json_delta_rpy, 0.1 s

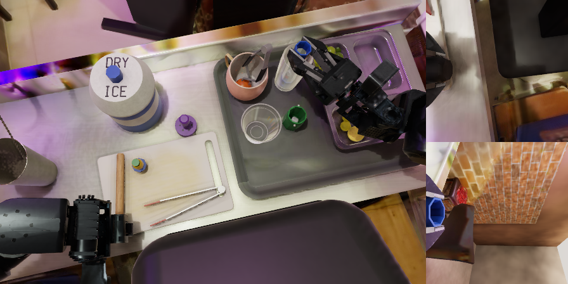R 446 -225 176, 84 54 0, 54 -84 -1, 31. L 173 224 28, -4 1 -100, 15 99 0, 28. Camera 152 15 821, 22 -4 -98, -20 -98 0

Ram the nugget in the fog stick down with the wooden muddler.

{"right": {"grip": 0.14}, "left": {"position": {"x": -1.2, "y": -0.4, "z": 17.6}, "rotation": {"roll": -0.9, "pitch": 0.8, "yaw": 0.5}, "grip": 0.10}}
